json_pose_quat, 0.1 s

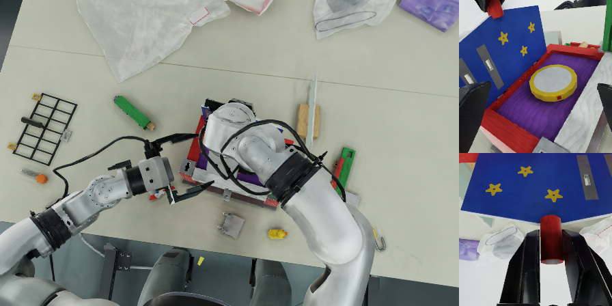R 374 2 189, 50 -6 -86, 12 99 0, 16. L 292 63 133, 50 -85 -15, -86 -47 -22, 82. Camera 141 -16 837, 24 4 -97, 17 -98 0
{"right": {"position": [0.374, 0.002, 0.189], "rotation": [0.262, 0.056, 0.963, -0.017], "gripper": 0.016}, "left": {"position": [0.292, 0.063, 0.133], "rotation": [0.259, 0.614, -0.446, 0.597], "gripper": 0.082}}

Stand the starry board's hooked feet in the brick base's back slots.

{"right": {"rotation": [0.261, 0.056, 0.963, -0.017], "gripper": 0.000}, "left": {"gripper": 0.083}}
